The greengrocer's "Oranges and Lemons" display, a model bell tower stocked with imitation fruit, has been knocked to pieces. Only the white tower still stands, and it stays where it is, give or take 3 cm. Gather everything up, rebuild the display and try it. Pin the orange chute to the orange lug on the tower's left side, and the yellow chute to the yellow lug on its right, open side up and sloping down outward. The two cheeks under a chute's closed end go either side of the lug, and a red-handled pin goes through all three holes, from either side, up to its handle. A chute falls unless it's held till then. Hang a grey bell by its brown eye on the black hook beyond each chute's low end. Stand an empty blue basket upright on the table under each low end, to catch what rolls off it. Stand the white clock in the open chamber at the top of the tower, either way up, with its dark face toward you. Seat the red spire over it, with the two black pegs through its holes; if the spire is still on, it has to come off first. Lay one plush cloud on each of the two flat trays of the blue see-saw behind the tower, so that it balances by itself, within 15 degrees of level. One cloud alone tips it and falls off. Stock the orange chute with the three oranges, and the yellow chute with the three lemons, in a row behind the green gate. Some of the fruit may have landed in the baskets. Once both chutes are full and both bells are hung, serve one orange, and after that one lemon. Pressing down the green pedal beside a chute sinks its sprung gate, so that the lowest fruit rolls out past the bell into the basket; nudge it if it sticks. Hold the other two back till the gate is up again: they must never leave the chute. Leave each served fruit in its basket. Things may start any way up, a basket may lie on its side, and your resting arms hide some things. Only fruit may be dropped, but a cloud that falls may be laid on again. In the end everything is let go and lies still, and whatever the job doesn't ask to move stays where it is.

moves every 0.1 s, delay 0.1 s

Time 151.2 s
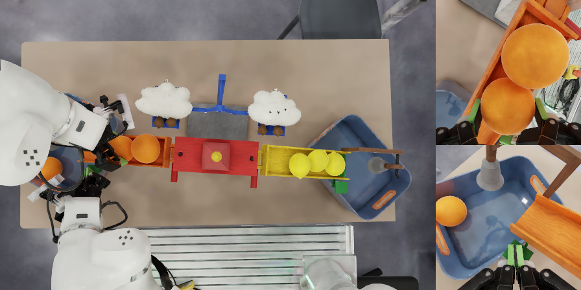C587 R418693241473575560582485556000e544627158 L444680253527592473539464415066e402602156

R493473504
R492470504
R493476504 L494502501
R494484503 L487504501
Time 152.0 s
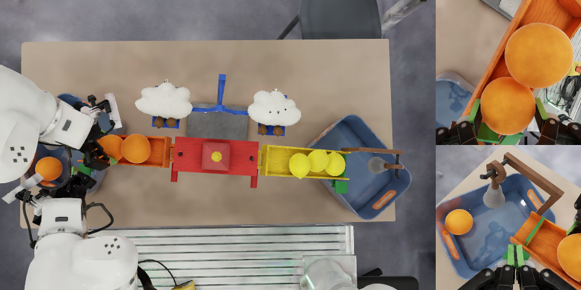C587 R415680242473576560582485556000e543629159 L436682254528592473539463415066e401602156

R499498501 L491501501500500500517
R499499501 L496500500500500500517
L499499500500501500517
L500498501500501500511
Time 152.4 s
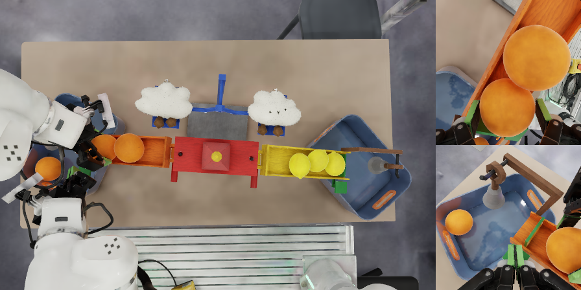C587 R415680242473575560582485556000e543629159 L433684254528592473539463416076e400602156

L500496502
L500496502
L499497500
hold
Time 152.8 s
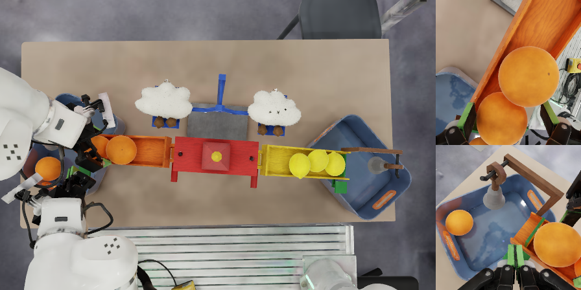C587 R415680242473575560581485556000e543629159 L433683254528592473539463415083e400602156

hold
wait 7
R503492494
R506484487
R519472473500500500540
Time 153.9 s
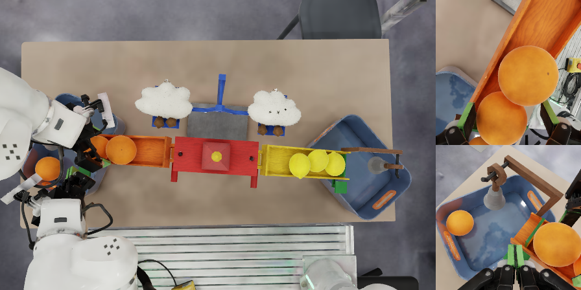C587 R415678241473575560581485556000e545627158 L433683254527592472539463415083e400602156

R530468464500500500540
R546474464500500500540
R555482470499500499540
R562491478499500500540 L498492502
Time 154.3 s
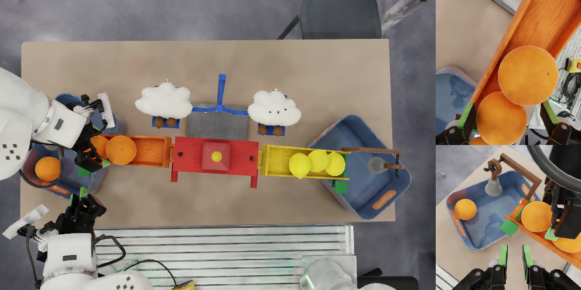C587 R428666228473575560582485556023e558613151 L433683254527592472539463415083e400602156

R563492480500500500540 L496484504
R565495484500500500538 L493476506
R564497486500500500530 L492475507
R564498492500499500522 L504469500507495500460
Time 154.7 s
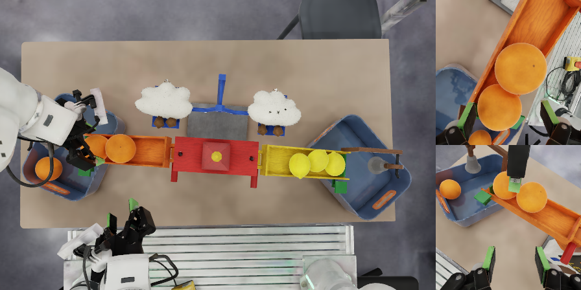C587 R454662221473575560582485556057e582602144 L431676256528592473538463415083e400602155

R565500493499498500513 L516462493515490501460
R566500496496495497505 L537463477518490500460
R566500497494492495500 L547473470515491500460
R565501498492488494500 L555486474511492500460
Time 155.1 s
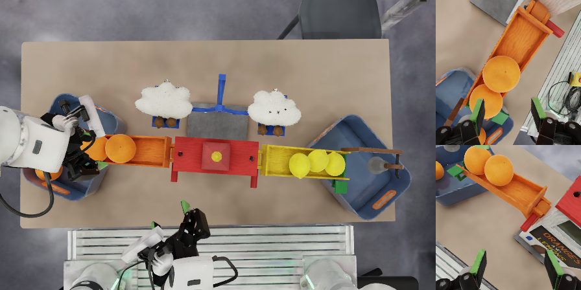C587 R480662220473578557579484559074e606599138 L440660251529596494548480415058e398599139

R564503498490486493500 L556487475510493500460
R564504501489485493500e551513490 L555486473510494499460
R563502503490485493500e544514490 L554488473510494499465
R563503507490485495500 L556493473509494499474
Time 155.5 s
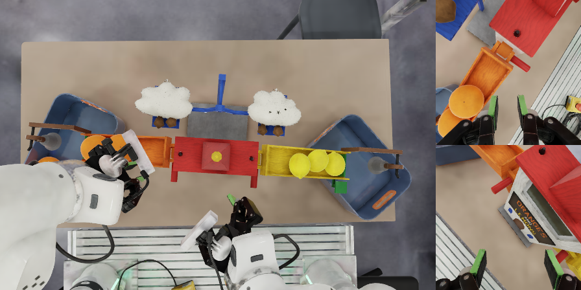C587 R507662221472587541564486575074e628603135 L464654240529595510556492417022e398600124

R563504509489484495500 L557494475508494499483
R560504513489483496500 L558495477508494499492
R558503515489483496500e519510501 L557496479509494499500
R557504518489482496500e509505503 L559498482509495499500
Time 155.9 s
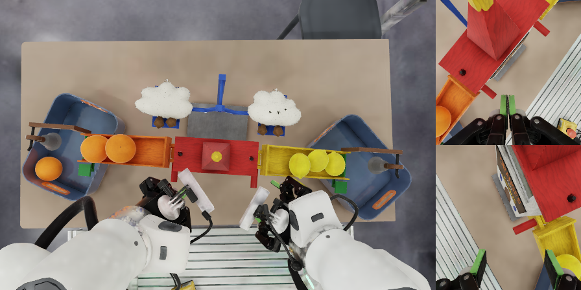C587 R533664227471593521545494589074e642609135 L489651230529593524562501421000e400601118

R558504520488481496500 L561499485508495499500
R556507523490484498500 L562501490508494499500
R553508525491487499500 L563501494508494499500
R545512524496492500500e494497506 L563503495509495498500
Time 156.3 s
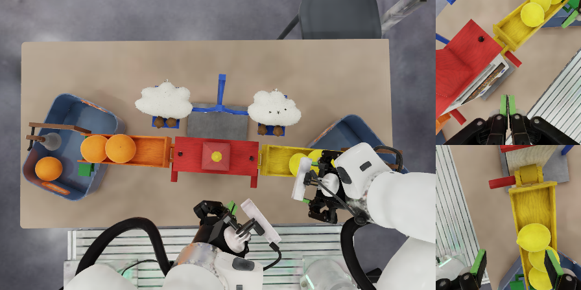C587 R558666237473596501523506597074e645611138 L514651223528589536567509426000e406601122

R536514523498497499500e491495501 L564504496509495498500
R518514514 L564508497509494498500e523501551
R507513507 L565510497509494499500e524506566
R499506502 L564514497509494498500
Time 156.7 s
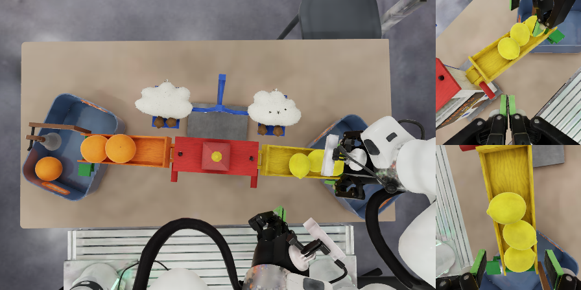C587 R571671245474596497519508598074e643610139 L540653221527583549572516433000e415601137

R500504500 L563517496509494498500
L560518496510494498500e545530552
L560521497511493498500e554537539
L560525505512493497500
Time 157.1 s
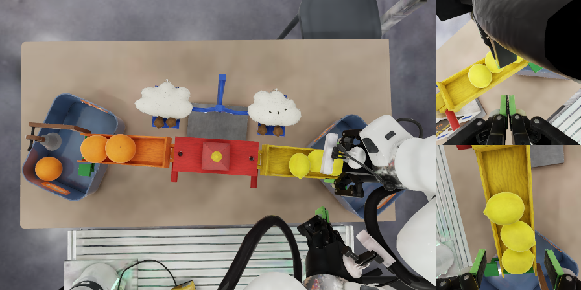C587 R571672245474596497519508598074e643610140 L565661219524575562578523442000e431611159

L559527510513493497500
L546527519515493497500
L535529524516493497500
L519522518513495497500
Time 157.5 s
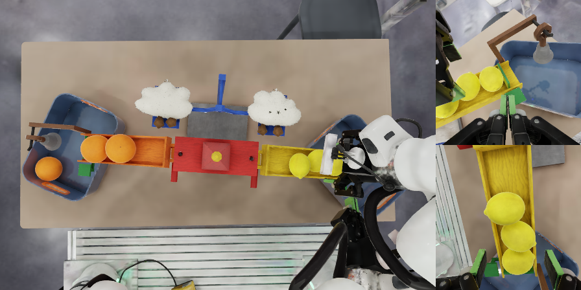C587 R571673245474596497518508598074e643610140 L586674225519560577584530456000e452628165

L510513509509497498500
L502501501505499499500
hold
L501500498
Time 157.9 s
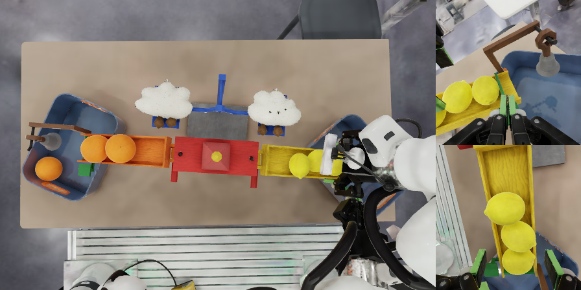C587 R571673245474596497518508598074e643610140 L589679230517551584587533463000e459635165

L501500498
L501500498
L500500498
hold
hold
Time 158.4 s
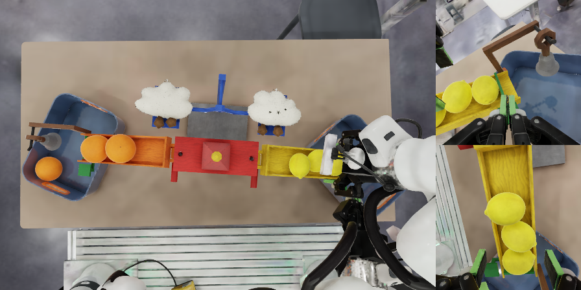C587 R571673245474596497518508598074e643610140 L589679229517551584587533462000e459634165

hold
hold
R498507501 L499504499
R496514502 L498508500
R494523504 L497511500
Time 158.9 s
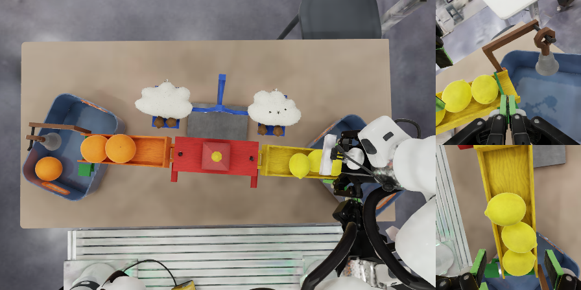C587 R570674245473596497518509598074e643610140 L589680229517551584587533462000e458634165

R494525506 L497510500
R495521505 L497509500
R497515504 L498508500
R499507503500500500460 L499504500
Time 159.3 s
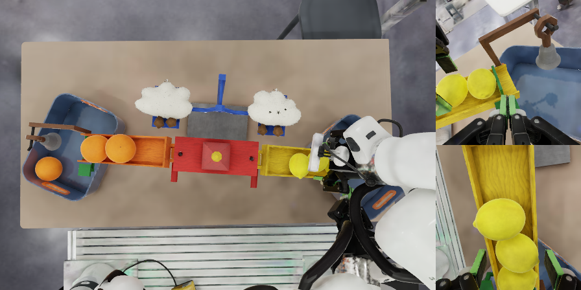C587 R568683246473596496518509598074e642609142 L588684229517551584587533462000e458634165

R500503502500500500460e495497499
R500500502500500500460e495497499
R500500501500500500460
R501500501500500499460
